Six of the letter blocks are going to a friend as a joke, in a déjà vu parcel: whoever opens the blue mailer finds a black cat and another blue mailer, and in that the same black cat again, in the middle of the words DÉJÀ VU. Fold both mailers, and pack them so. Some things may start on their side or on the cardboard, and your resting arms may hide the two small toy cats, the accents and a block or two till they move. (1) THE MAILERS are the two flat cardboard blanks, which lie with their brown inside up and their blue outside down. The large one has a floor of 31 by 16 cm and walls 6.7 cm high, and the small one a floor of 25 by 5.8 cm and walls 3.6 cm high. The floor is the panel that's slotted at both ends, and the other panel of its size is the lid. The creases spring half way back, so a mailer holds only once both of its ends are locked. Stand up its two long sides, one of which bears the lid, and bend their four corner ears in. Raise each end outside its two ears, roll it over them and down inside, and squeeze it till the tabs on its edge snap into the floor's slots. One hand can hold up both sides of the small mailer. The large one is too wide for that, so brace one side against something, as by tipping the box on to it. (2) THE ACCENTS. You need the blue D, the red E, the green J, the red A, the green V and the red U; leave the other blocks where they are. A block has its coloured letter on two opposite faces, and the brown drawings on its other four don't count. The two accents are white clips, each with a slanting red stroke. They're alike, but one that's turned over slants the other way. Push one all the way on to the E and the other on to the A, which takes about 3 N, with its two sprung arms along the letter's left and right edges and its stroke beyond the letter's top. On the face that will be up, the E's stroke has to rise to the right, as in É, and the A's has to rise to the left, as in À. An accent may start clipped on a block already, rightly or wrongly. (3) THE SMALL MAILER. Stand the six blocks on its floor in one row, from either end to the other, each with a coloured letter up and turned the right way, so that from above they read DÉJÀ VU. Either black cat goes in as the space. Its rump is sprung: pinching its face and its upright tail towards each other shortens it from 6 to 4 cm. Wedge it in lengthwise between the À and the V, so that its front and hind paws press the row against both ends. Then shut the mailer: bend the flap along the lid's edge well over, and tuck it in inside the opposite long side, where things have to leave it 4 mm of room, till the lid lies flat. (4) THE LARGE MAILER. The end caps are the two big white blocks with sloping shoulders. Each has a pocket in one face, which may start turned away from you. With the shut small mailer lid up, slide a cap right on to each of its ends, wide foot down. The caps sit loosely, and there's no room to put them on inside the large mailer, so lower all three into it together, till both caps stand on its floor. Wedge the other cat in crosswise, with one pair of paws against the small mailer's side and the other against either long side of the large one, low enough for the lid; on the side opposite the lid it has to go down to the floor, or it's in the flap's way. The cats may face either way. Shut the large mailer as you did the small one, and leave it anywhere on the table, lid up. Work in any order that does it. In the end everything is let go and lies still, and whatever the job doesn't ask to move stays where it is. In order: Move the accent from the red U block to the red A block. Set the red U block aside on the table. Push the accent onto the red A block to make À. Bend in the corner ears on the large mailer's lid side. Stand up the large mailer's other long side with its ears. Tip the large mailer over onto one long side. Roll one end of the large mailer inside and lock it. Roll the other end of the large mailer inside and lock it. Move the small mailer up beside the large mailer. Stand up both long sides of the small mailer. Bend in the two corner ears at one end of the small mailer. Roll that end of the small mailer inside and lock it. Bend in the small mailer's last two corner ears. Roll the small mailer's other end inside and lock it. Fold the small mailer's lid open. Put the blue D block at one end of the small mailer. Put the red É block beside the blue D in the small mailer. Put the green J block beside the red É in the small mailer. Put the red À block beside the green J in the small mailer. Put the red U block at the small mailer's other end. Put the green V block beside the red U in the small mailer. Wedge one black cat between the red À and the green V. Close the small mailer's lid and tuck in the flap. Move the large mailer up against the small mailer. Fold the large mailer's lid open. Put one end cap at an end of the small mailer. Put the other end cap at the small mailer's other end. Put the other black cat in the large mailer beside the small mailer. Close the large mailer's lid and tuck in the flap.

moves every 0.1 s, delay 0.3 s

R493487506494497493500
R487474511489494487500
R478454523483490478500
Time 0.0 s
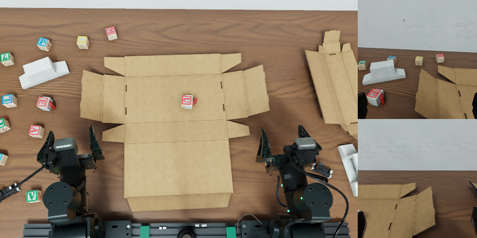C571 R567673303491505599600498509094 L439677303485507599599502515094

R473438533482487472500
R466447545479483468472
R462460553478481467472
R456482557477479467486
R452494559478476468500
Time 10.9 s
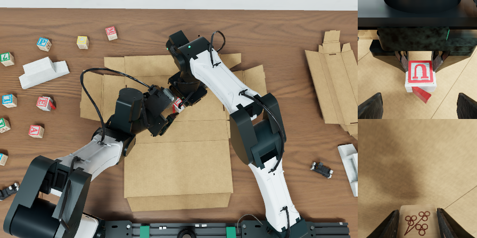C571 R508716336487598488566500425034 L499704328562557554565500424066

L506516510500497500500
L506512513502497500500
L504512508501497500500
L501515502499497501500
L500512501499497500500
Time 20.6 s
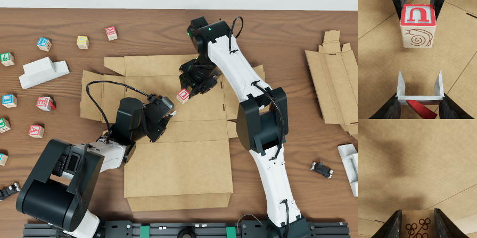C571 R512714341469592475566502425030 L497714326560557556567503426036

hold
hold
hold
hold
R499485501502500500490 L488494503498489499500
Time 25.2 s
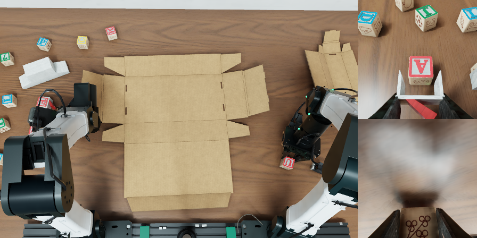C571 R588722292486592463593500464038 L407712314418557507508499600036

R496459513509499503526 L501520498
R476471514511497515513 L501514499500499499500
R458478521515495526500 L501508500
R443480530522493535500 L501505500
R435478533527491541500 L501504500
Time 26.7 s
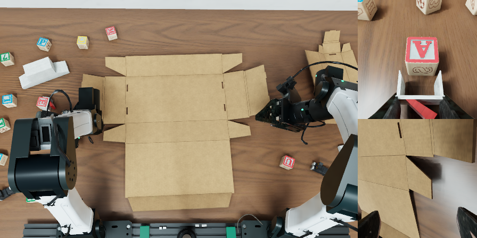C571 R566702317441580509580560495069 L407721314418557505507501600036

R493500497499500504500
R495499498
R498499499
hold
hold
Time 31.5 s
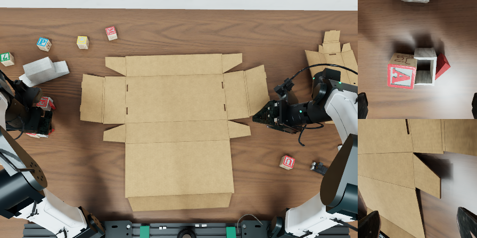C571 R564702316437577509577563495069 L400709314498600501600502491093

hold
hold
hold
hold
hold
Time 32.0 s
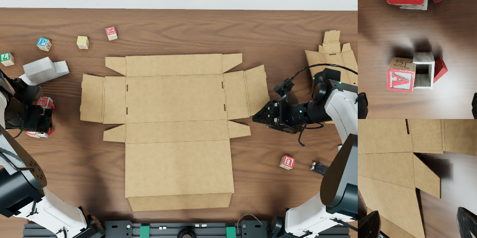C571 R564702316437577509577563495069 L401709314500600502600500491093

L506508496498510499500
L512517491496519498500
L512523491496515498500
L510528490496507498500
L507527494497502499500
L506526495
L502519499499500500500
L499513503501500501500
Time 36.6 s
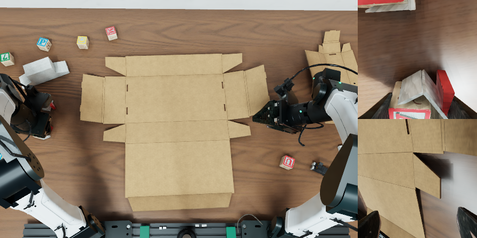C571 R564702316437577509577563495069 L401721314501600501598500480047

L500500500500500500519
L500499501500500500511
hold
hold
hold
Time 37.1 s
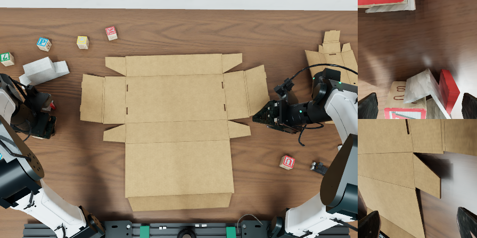C571 R564702316437577509577563495069 L401721314500600501598500480076

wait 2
L498487503502500501500
L496473506503500502500
L497465504502500501500
L498459503
L498468503503500502500
L497480504503500502500
L497489504503500502500
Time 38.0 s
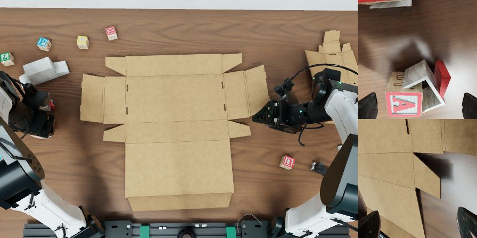C571 R564702316437577509577563495069 L402716314502600498598498480076

L498492502
L499492502
L499492502
L498493502
L499494501
L499497501
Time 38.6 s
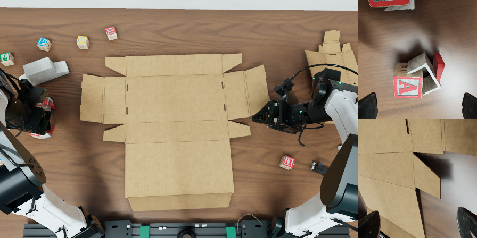C571 R564702316437577509577563495069 L401711314501600500598499480076

hold
hold
hold
L504503496499488501500
L508506492499476501500
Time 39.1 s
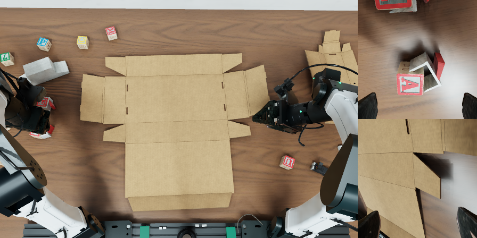C571 R564702316437577509577563495069 L401709315500600502598500480076

L509507490501461505500
L509508489503450508500
L506507490505441511484
L504506490507434513484
L502506492509430514492
L501506492510428515500
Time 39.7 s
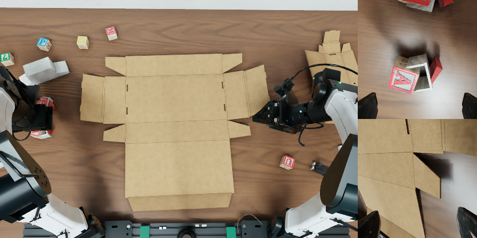C571 R564702316437577509577563495069 L404709315491599505597508522068

L499506496512427515500
L497506499514427515500
L497507499515428515500
L498509500514429514500
L499507499513437512500
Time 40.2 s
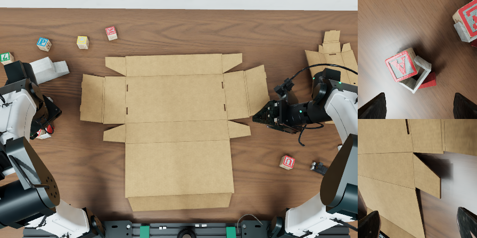C571 R564702316437577509577563495069 L406708317470595503547513587060

L499504498512445510500
L498506495506463507500
L499511495500479504500
L499514494497490502500
L499513494496495501500
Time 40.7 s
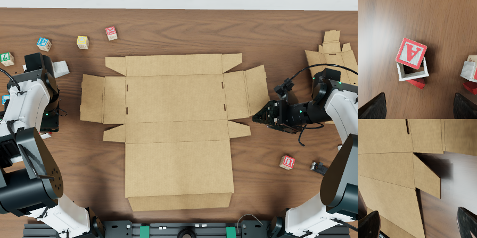C571 R564702316437577509577563495069 L407707319461592494482499598060

L498511495495497501500
L499511495495498501500
L498511495495499501500
L498511495495500501500
L499509496496500501500
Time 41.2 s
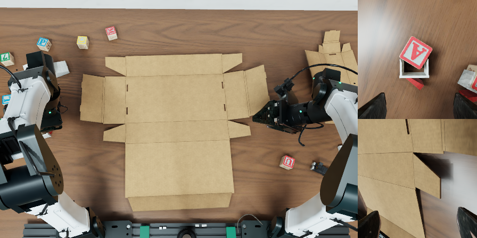C571 R564702316437577509577563495069 L407707319461591491469496595060

L499506497497500501500
L500503498
L500502498
hold
hold
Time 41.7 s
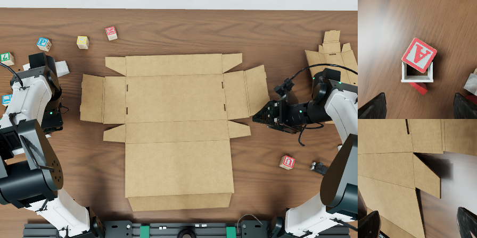C571 R564702316437577509577563495069 L407710318460591487468499595060

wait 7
L501508491498499499500
L501516483496498499500
L498520483496498499500
L494521489
L493519496
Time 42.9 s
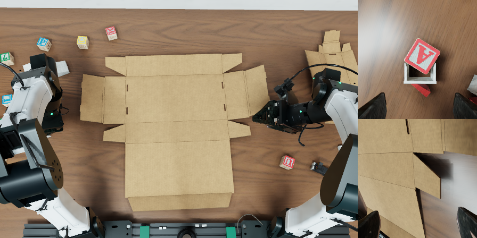C571 R564702316437577509577563495069 L407711316460590485468502595060

L492519496
L492513504501500500500
L493512507501501500500
L494512503
L495512500499500498500
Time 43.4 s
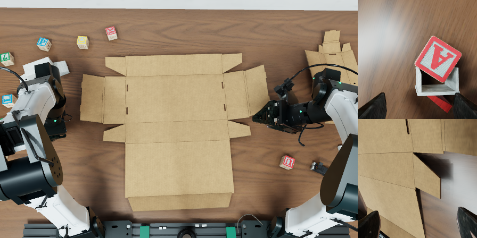C571 R564702316437577509577563495069 L406718315459590486468500595060

L497510497
L498509496498500497500
L499507497498500497500
L499504498
L499503499
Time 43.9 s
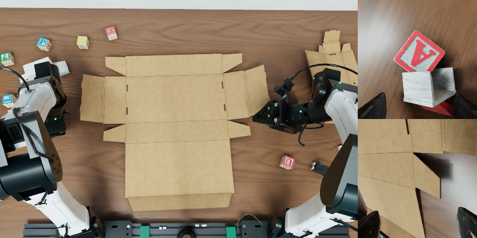C571 R564702316437577509577563495069 L405720317458590487468499595060

L499502499
L500502499
hold
hold
hold
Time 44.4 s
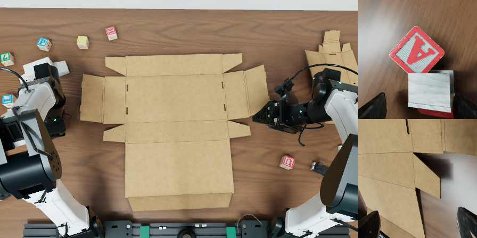C571 R564702316437577509577563495069 L405721316459590486468500595060

hold
hold
hold
L499500500501500500467
L499500500501500500467
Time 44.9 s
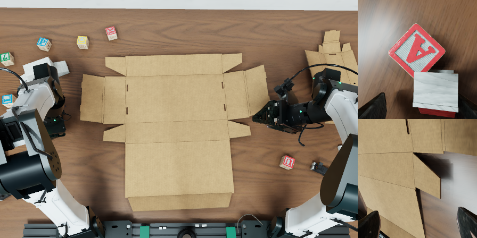C571 R564702316437577509577563495069 L405721316460591486468500595060

L500500499500500500485
hold
L505496500500508500500
L511492501500516500500
L513492499499520500506
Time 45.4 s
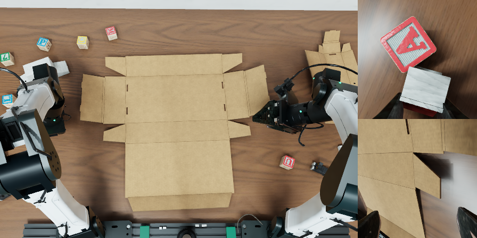C571 R564702316437577509577563495069 L405721316460591486468501595031

L513492498499522500500
L509492500500521500500
L506492498500521500500
L503492498501521500500
L502493497501521500500
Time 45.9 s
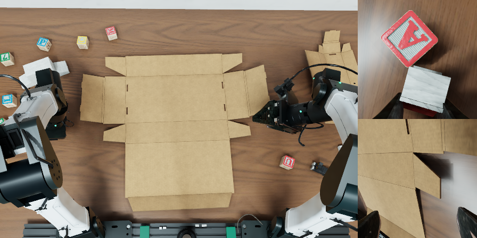C571 R564702316437577509577563495069 L407721314458591492487502599031

L503496497499521499500
L503500496498521499500
L502499497500517500500
L500498498502512500500
L500498498502507499500
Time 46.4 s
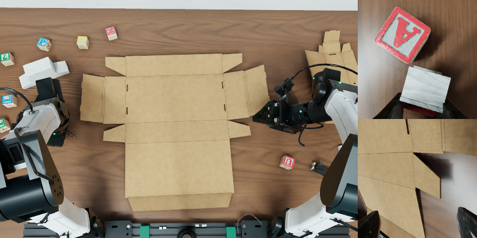C571 R564702316437577509577563495069 L408721312458590503512502599031

L500498499501504499500
hold
hold
hold
hold
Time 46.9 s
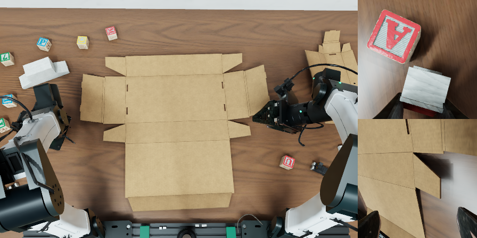C571 R564702316437577509577563495069 L409721312458590509523501597031

hold
hold
hold
hold
hold
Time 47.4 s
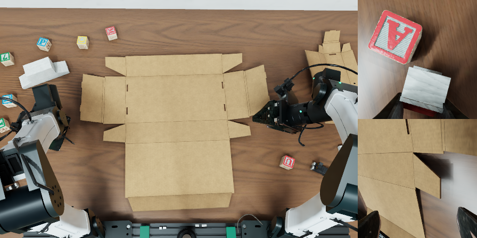C571 R564702316437577509577563495069 L408721312459591509523501597031

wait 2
L504497500500503502500
L508496498498506503500
L511497494496510505500
L513497491495513506500
L511499491495511506500
L507500495496509506500
L502500500498505505500
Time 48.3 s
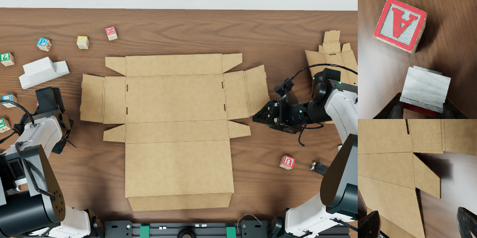C571 R564702316437577509577563495069 L412721308459591509530504595031

L500500501500502503500
L500500501500501502519
L500500501500501502519
L500499502500501502511
L499499503
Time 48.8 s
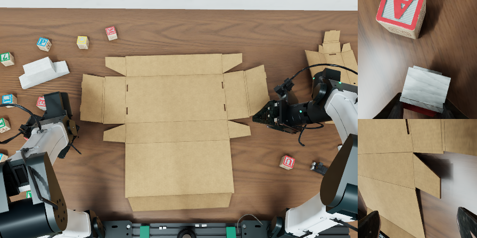C571 R564702316437577509577563495069 L414722307457590510535506593039

L499498503
L499499502
L498498500499506500514
L497496498499511498514
L497495497500514497507
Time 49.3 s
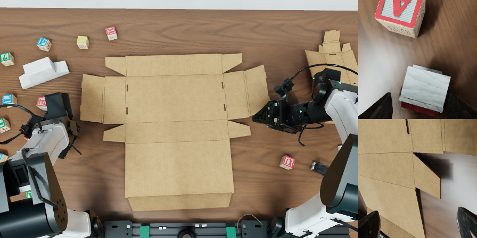C571 R564702316437577509577563495069 L414722307456589510536507593050

L497494498502515495500
L499494499502515494500
L500495499502515494500
L500496498502514494500
L499497496503512495500
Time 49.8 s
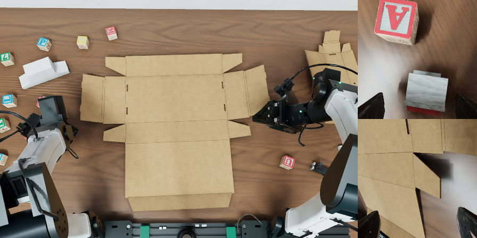C571 R564702316437577509577563495069 L412719306459589518549505587064

L497496494502507496500
L495495493502503497500
L495494493502501497500
L496494491501501497500
L498495489500501497500
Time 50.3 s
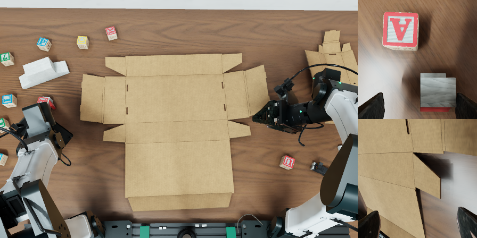C571 R564702316437577509577563495069 L409717305463589524558502582064

L498497488500501497500
L497498487500501496500
L497500486500502496500
L498498488500502496506
L500497489500502496506
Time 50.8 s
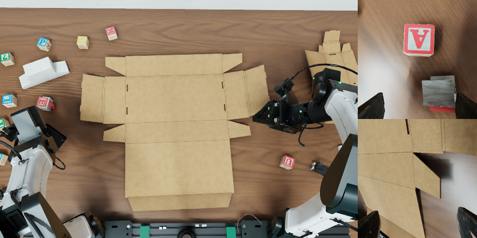C571 R564702316437577509577563495069 L407714302462589525557501582064

L506486502503500498500
L513475513505498499500
L515481512503498498500
L512488509502497498500
L506499504501497498500
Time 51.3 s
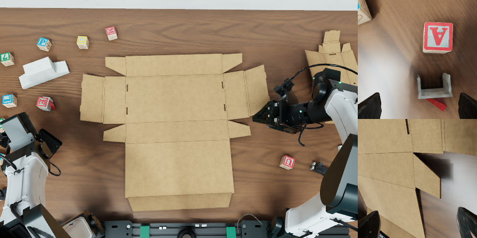C571 R564702316437577509577563495069 L407711297464590524558502581069

L502504504501498499500
L500503504
L500504501
L501505499
L501505499
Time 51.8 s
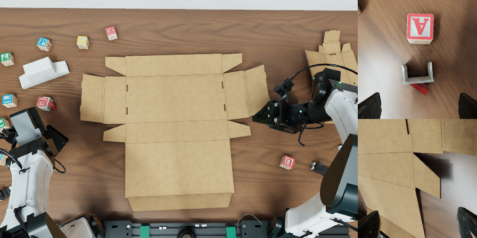C571 R564702316437577509577563495069 L410709299464590525559501581069

L501505499
L501505499
L501504499
L501503500
hold
hold
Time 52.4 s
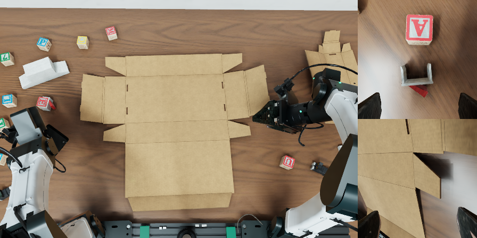C571 R564702316437577509577563495069 L410710299464590525558501582069

hold
hold
L500505496501494499500
L499509492501486499500
L497516491499489499500
L495519493498494499500
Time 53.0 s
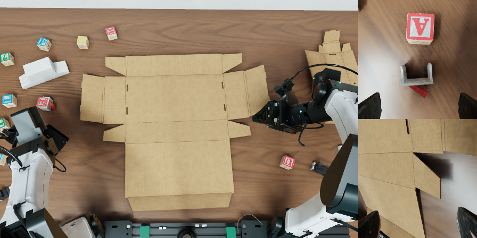C571 R564702316437577509577563495069 L410710299464590525556500583069

L494519496498498500500
L494518498
L495514501
L496511502499501500500
L496507502
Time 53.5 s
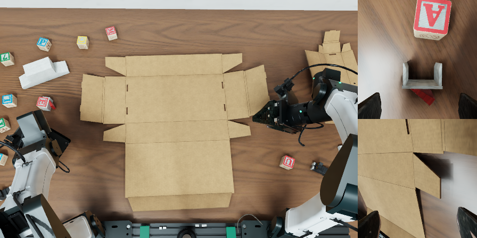C571 R564702316437577509577563495069 L409718299464591522550499587069

L496504502500501501500
L497502500
L498501499
L498501498
L498501498
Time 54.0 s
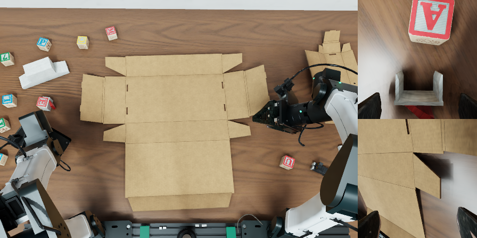C571 R564702316437577509577563495069 L409721300463590522549499587069

L498501498
L498500498
L498500499
hold
hold
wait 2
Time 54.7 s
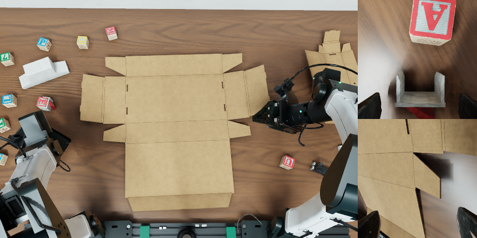C571 R564702316437577509577563495069 L408721300463590522550499587069

L499500500500500500471
L499500500500500500471
L500500501500500500472
L500499501500500500485
L500499501500500500491
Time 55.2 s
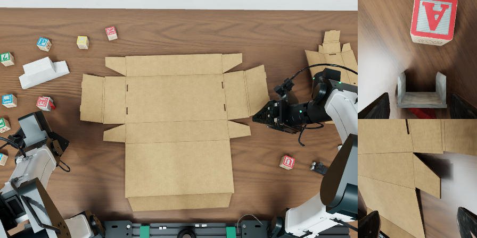C571 R564702316437577509577563495069 L408721300463590522550500586048

L500499501501500500491
L500499501501500500491
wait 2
L500499502500503500490
L500498503500507500490
L499498504500509500490
L498497504501510500490
L497497505501509500490
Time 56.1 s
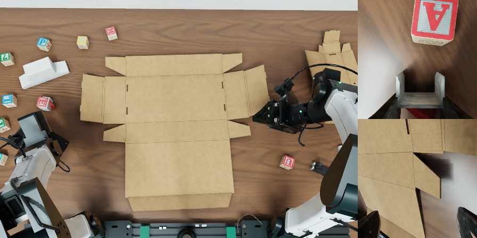C571 R564702316437577509577563495069 L408721300463590522552501585036

L498497506501510500490
L497498507501507499490
L494499508501504499490
L492499510
L490498511
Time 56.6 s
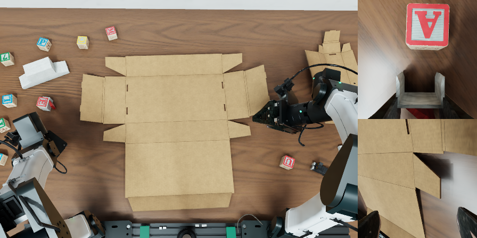C571 R564702316437577509577563495069 L407721300465590524559501581036

L493498509
L496498507
L497498506
L497498506
L497498506
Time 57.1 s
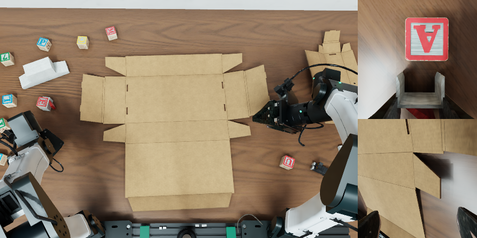C571 R564702316437577509577563495069 L404721301466591525561501579036

L498498505
L499498504
L500498503
L500498503
L500498502
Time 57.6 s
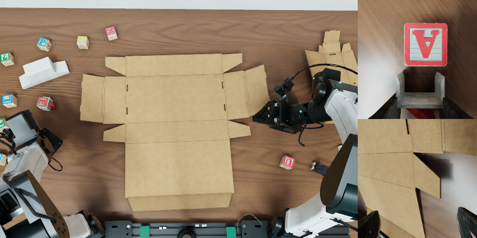C571 R564702316437577509577563495069 L404721302466591525561501579036

L500498501
L500499501
hold
L499499503
L497499504
L496499505
L496501504
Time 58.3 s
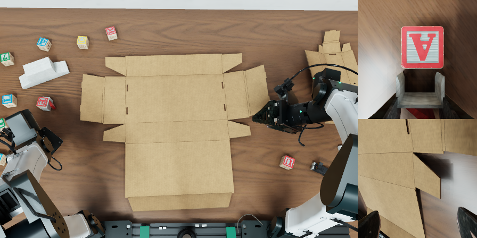C571 R564702316437577509577563495069 L404721303467591526561500579036

L495501503
L495501502
L496501501
L498501500
hold
